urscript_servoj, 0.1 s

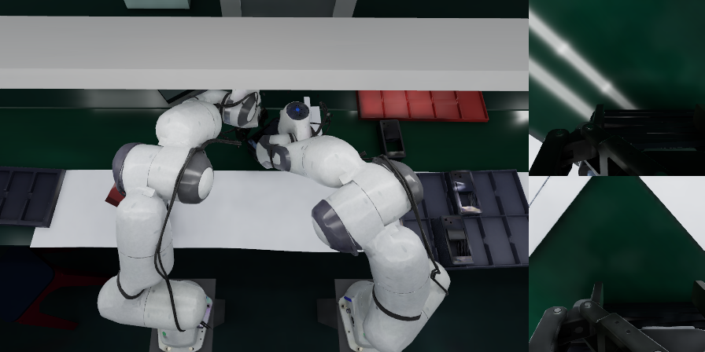R joints 46 31 -19 -119 24 152 -36, 542 -33 33, 7 6 -100, -70 71 -1, 85. L joints -7 39 -13 -98 5 134 113, 622 83 42, -8 -6 -100, 71 -70 -1, 86. Camera 2 39 1184, 36 0 -93, 1 -100 0
servoj([0.7947, 0.5387, -0.3256, -2.0753, 0.4138, 2.6468, -0.6350]) # right
rq_move(10) # right
servoj([-0.1173, 0.6889, -0.2297, -1.7108, 0.0824, 2.3387, 1.9777]) # left
rq_move(8) # left

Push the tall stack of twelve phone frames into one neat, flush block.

servoj([0.7888, 0.5830, -0.3203, -2.0095, 0.4196, 2.6229, -0.6183]) # right
servoj([-0.1279, 0.7257, -0.2303, -1.6897, 0.0828, 2.3572, 1.9772]) # left
rq_move(9) # left
